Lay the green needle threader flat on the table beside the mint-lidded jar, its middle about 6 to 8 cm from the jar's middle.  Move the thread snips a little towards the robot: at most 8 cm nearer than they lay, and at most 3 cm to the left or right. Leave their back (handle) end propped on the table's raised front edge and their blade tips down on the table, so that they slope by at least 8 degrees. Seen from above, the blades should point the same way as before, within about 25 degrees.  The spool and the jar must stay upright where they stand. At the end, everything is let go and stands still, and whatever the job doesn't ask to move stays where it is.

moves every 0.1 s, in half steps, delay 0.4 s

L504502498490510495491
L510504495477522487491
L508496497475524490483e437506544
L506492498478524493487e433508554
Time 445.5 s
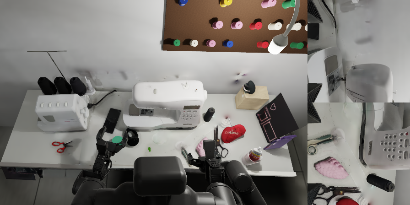C563 R568767319497582557600497510108e618735228 L460765354522524595597498477109e431744209

L512498495476526496483
L516498495474524496488
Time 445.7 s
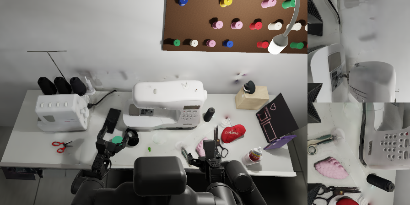C563 R568767319497582557600497510108e618735228 L461766353529529591596492472106e429744210

L520498495474524500483
L524498494474524502488
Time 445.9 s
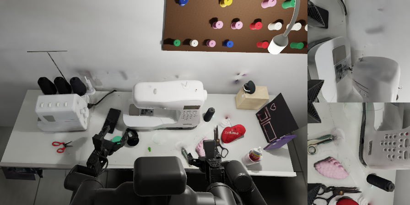C563 R568767319497582557600497510108e618735228 L463767352538536585592485465097e423745215

L528502492472520504483
L531502490472516508488e505534634
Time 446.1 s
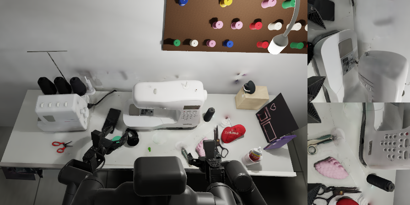C563 R568767319497582557600497510108e618735228 L465768350547544577588478458088e418746221

L539502489473510512483e483508635
L543508487469508516488
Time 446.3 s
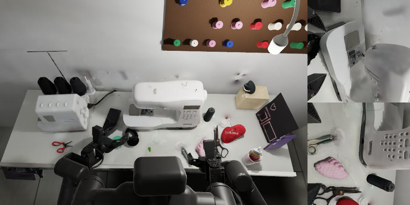C563 R568767319497582557600497510108e618735228 L468769348554551566584472453079e415750231

L550518475463502520483e395422611
L554526468458496527487e397408615
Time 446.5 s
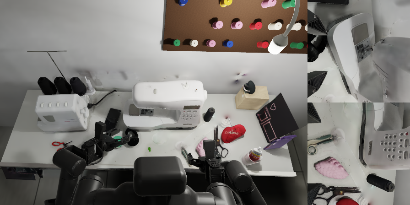C563 R568767319497582557600497510108e618735228 L472771345557560556581468451070e415753242

L545542457454488531482e433424611
L541546457458484531488e480456598
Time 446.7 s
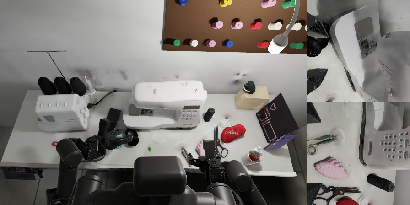C563 R568767319497582557600497510108e618735228 L474770345557564551581467451064e414754251

L544536465470484526482
L544526473475484522487
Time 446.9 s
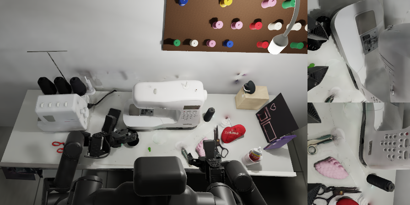C563 R568767319497582557600497510108e618735228 L481770344554572544582466455052e406748262

L546526475475480518491e511470581
L539526479477478520500e493430603
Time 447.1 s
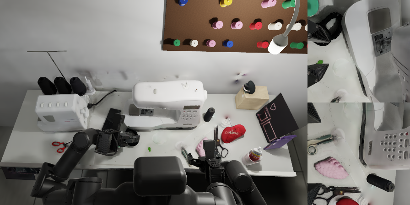C563 R568767319497582557600497510108e618735228 L485774340543584535589469465043e400742272

L527528482479478521500
L527530482481478521500
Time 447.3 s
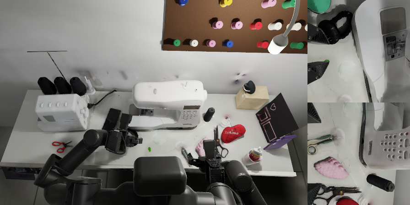C563 R568767319497582557600497510108e618735228 L488778337532590528593475475033e402741280

L515520491489486513500e514446567
L510518493491488511500
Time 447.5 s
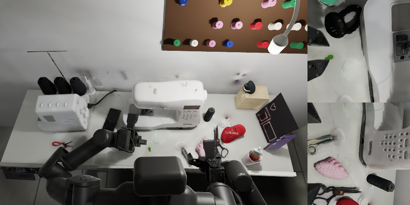C563 R568767319497582557600497510108e618735228 L493781335525594522596478486028e404738288

L510520493489484513500
L517522489487484511500e533474548
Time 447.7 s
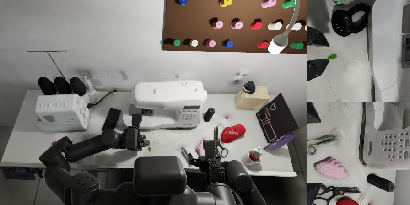C563 R568767319497582557600497510108e618735228 L496784333517597516599483496028e405732297

L508512497494492506500
L504510500496492504500
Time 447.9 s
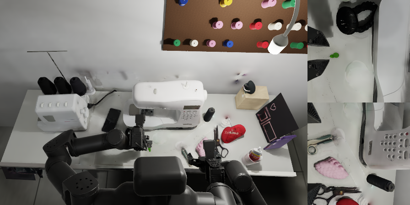C563 R568767319497582557600497510108e618735228 L497786332512598513599488502028e407727304

L506512496494490504500
L507514491492490507500e520478527
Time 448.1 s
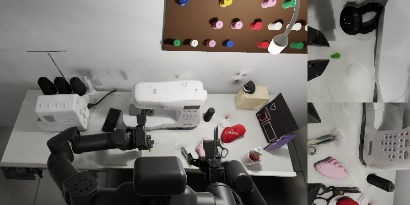C563 R568767319497582557600497510108e618735228 L498787331509599509599491507028e409726307

L506514494492492507500e520472531
L504510502496492506500
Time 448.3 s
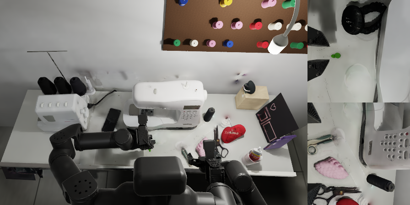C563 R568767319497582557600497510108e618735228 L500789330506600507599494512028e412724310

L506512498494490504500
L504508496496494502500e513478519
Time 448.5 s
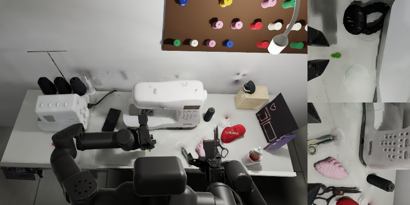C563 R568767319497582557600497510108e618735228 L500790330504600504599495516028e413724312

L500506496e505476516
L496498504
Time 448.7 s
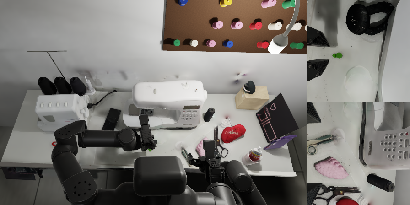C563 R568767319497582557600497510108e618735228 L501791329502600502598498519028e415721314

hold
hold
